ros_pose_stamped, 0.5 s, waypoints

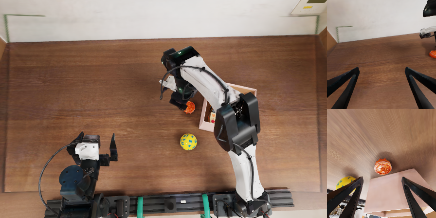R 380 -78 77, -10 -18 -98, 81 -58 2, 83. L 226 241 158, 95 -3 -30, -6 -99 -10, 99. Camera 69 26 794, 36 -1 -93, -3 -100 0
right_pose: {position: {x: 0.3804, y: -0.0784, z: 0.0770}, orientation: {x: 0.884, y: 0.455, z: -0.086, w: 0.057}}
right_gripper: {position: 0.0831}
left_pose: {position: {x: 0.2260, y: 0.2412, z: 0.1579}, orientation: {x: -0.806, y: 0.055, z: -0.589, w: 0.022}}
left_gripper: {position: 0.0993}

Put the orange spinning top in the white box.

right_pose: {position: {x: 0.3722, y: -0.0925, z: 0.0229}, orientation: {x: 0.881, y: 0.452, z: -0.129, w: 0.059}}
right_gripper: {position: 0.0841}
left_pose: {position: {x: 0.2260, y: 0.2412, z: 0.1582}, orientation: {x: -0.805, y: 0.055, z: -0.590, w: 0.022}}
